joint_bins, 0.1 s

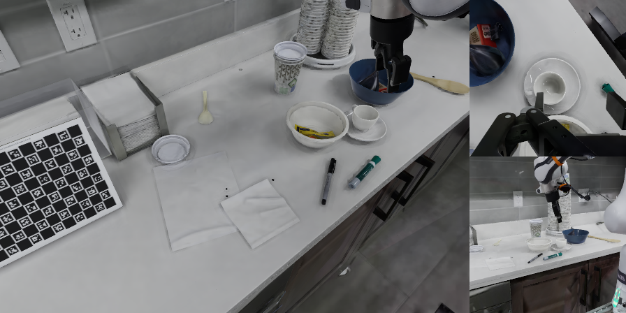R joints -17 3 21 -119 -20 113 -40, 522 -35 183, -12 -30 -95, -81 58 -8, 70. Camera 268 605 579, 52 -43 -74, -63 -78 1

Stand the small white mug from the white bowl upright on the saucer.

done
